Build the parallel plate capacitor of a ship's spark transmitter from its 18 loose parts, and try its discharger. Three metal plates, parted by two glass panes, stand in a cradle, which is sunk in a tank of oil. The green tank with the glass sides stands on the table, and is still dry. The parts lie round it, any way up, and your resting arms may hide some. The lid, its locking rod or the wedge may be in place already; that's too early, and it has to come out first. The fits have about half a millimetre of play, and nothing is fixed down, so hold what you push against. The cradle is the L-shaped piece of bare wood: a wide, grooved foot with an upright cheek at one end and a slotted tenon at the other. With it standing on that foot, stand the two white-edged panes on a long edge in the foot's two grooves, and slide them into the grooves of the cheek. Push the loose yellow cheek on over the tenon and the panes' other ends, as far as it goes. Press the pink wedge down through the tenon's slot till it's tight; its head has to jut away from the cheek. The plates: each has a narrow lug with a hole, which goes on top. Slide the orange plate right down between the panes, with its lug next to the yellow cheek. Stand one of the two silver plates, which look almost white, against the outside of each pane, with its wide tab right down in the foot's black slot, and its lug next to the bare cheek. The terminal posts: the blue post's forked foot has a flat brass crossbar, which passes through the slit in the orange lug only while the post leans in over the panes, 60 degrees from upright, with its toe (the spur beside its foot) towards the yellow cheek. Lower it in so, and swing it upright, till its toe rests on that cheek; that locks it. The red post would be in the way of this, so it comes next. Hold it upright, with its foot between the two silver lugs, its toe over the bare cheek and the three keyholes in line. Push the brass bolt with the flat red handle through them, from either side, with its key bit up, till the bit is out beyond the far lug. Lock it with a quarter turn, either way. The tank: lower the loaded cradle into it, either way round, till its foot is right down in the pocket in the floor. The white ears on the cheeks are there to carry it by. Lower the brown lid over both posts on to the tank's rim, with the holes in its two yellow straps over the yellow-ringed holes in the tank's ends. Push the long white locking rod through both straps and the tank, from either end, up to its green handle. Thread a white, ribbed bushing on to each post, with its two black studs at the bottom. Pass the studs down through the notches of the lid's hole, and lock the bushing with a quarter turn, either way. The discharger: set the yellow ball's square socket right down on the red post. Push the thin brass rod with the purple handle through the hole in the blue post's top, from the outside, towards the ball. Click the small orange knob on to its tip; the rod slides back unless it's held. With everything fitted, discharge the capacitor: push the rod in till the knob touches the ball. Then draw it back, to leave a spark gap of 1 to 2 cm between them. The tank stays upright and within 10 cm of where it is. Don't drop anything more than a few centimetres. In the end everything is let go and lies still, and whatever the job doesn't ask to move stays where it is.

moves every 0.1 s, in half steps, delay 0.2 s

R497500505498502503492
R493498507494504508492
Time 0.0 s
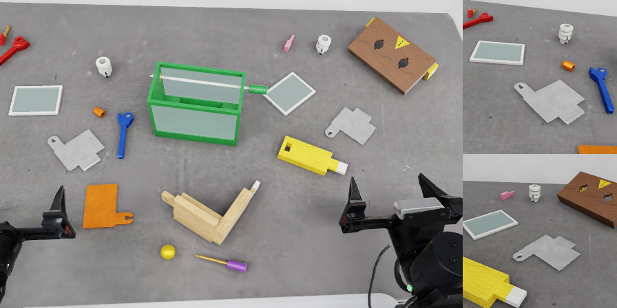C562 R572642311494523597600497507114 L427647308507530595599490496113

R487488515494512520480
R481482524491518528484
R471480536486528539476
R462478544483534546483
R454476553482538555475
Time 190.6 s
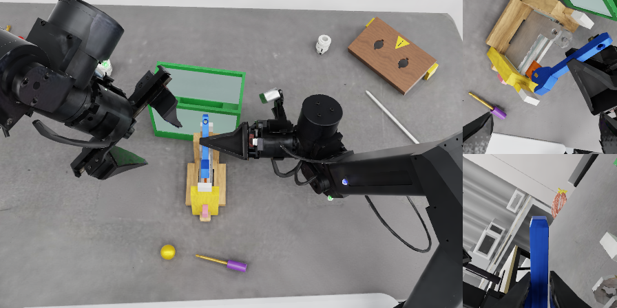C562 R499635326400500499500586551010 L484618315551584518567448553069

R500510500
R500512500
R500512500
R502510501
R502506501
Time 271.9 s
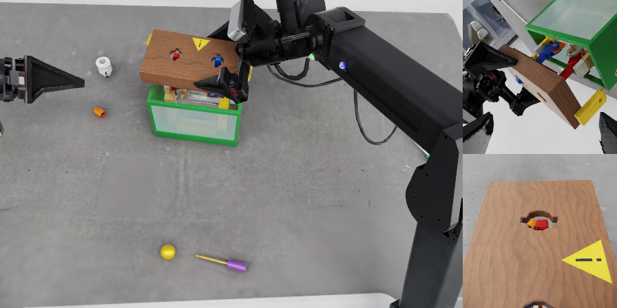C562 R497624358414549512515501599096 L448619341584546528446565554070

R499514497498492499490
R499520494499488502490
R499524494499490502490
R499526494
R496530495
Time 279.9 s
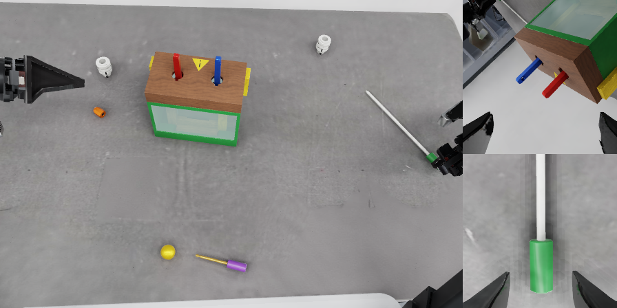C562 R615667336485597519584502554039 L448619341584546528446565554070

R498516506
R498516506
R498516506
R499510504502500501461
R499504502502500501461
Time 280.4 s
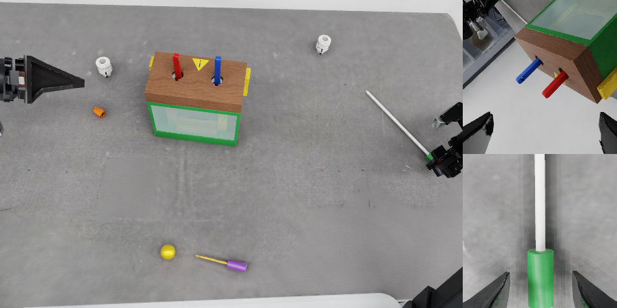C562 R615670337486597519584502554039 L448619341584546528446565554070

R496504499499500502477
R496504499499500502486
R497504498499500502486
R497504498499500502486
R497504498
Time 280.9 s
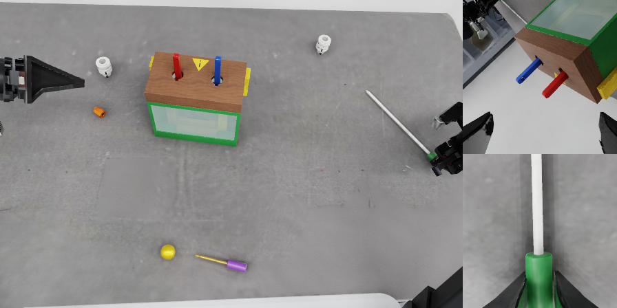C562 R616670338486597520584501554016 L448619341584546528446565554070

R496504499
R497504498
R497502498
R497502498
R498502499
hold
R497502498
R497502498
R498494499 L508504498506502509500
R496486499 L517508497511504515500
R480468508503488499490 L532516493523510533500
R468452519507478497490 L543522493530514548500
R440436541516456491490 L555526494543516561500
R416432552521442490490 L558530496551516567500
R394434559524430490490 L558528501555516569500
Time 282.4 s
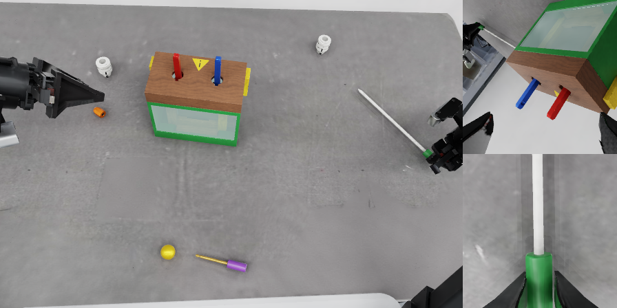C562 R609664340484597519577500564016 L458622338572562530439539569070

R387434563525424488490 L555526504556514570500
R389438560525426488490 L555524504556514570500
R392442555524430490490 L555520504558514571500
R413454542520448492490 L554516506559516570500
R430464532515462493490 L556514507559516570500
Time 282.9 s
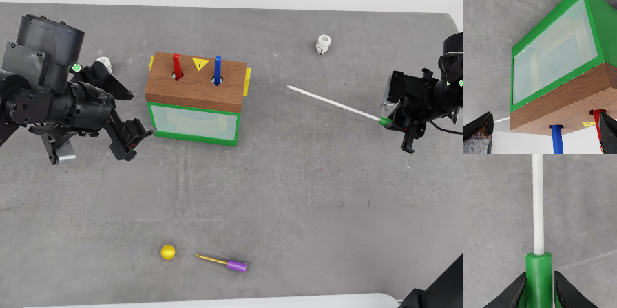C562 R581652351478595524527482595016 L475629334540577549449474582070

R460480519508480496490 L556510507559516570500
R480486511507492497490 L558510504559516570500
R497490508 L558506504559516570500
R502490508 L559504502560516568500
R503488509 L560502500560516568500
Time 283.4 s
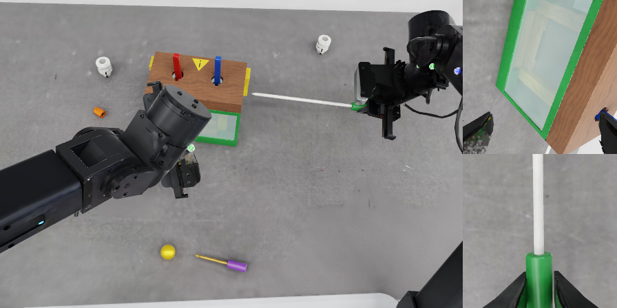C562 R571649354475594524511478597016 L492635331511564576492425565070

R506488509 L564500498560516568500
R506488509 L560498497555514564500
R503490507 L555496494553512561500
R501490506 L546494493546510553500
R501494503 L542492492540508547500
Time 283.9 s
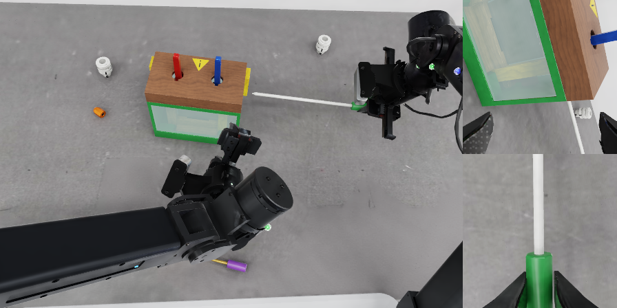C562 R572649355476594526511476597016 L509640329501530595544414526070

L529490496533504537500
L522490496526502530500
L512490496517500521500
L506492495513500513500
L499494497509498508500
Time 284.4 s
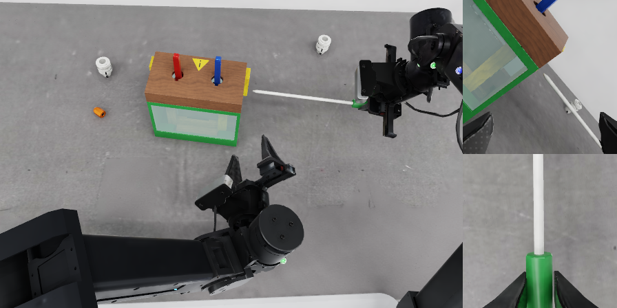C562 R572648355476593527511475596016 L518641327504508600568426504070

L497494498505496503500
L496494499
L496496499
L496496499
L496496499
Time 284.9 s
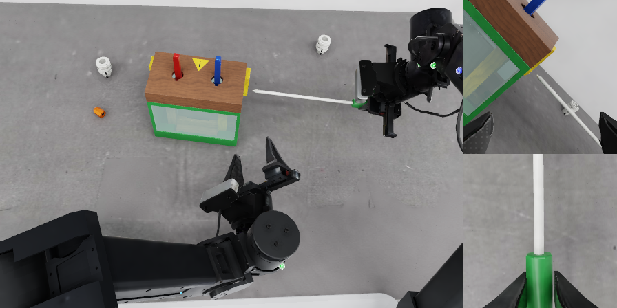C562 R572648355476593527511475596016 L518641326504505600570428501070

hold
hold
hold
hold
R498500503
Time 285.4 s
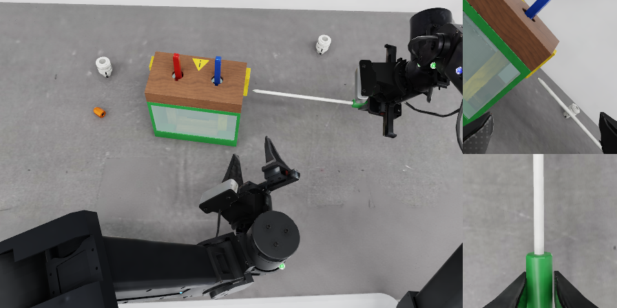C562 R572648355476593527511475596016 L518641326502505600570429502070

R497500505
R497500508
R496502509
R498506506
R499504502
R499504502
R497504501
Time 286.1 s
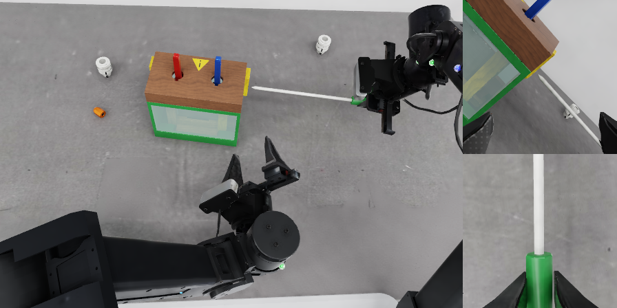C562 R571648356476593527511474596016 L518641326502504600570429502070

R492504502
R487504501
R486504503
R486504503
R487504505
R485504504
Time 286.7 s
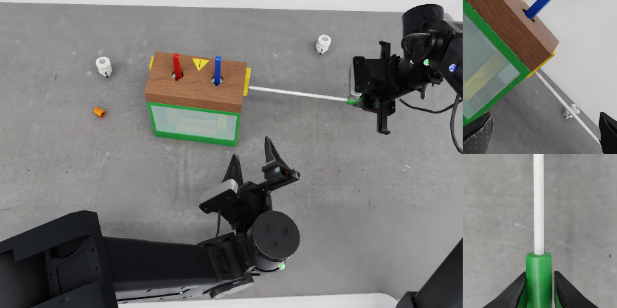C562 R569648357477593527511475596016 L518641326502504600570429502070

R488502504
R489502505
R492502504
R495502504
hold
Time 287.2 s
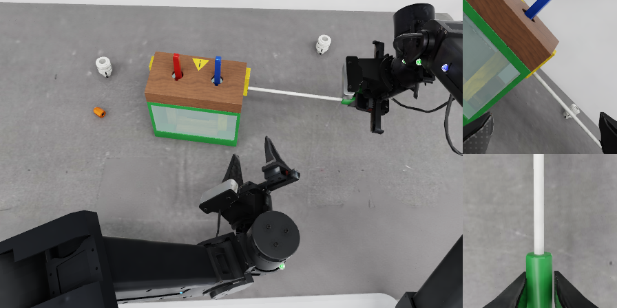C562 R566648357477594527511475596016 L518641326502504600570429502070

hold
hold
hold
hold
hold
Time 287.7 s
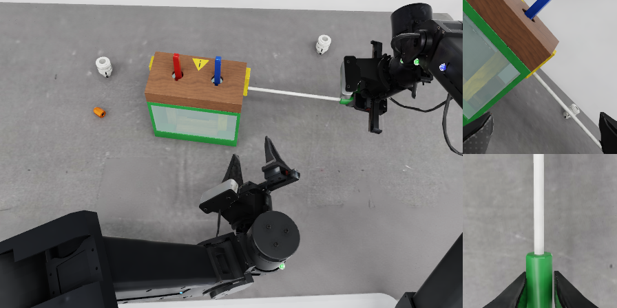C562 R566648357477594527511475596016 L518641326502504600570429502070

hold
R489500502
R478498504
R457498507
R446498509
R438500509
R440500510
R443500509
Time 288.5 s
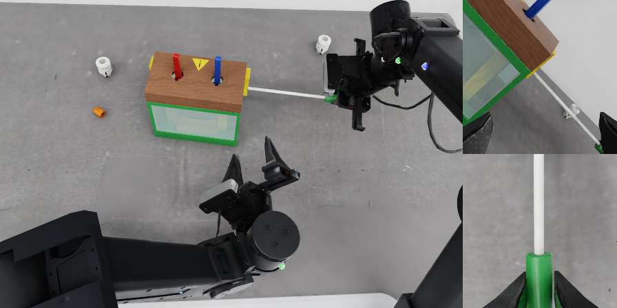C562 R555648358476593526510475596016 L518641326502504600570429502070

R443500509
R443500509
R443500509
R446500509
R448500508
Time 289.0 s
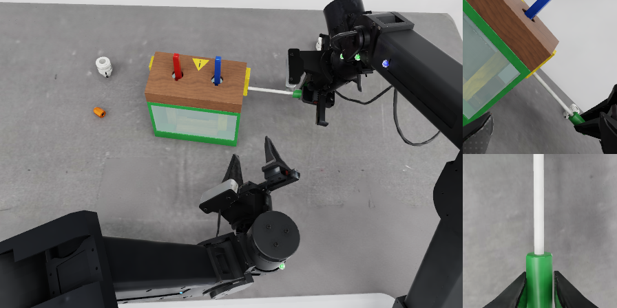C562 R539648360475593526510475596016 L518641326502504600570429502070

R461500507
R472500505
R482500505
R486500503
R489500502
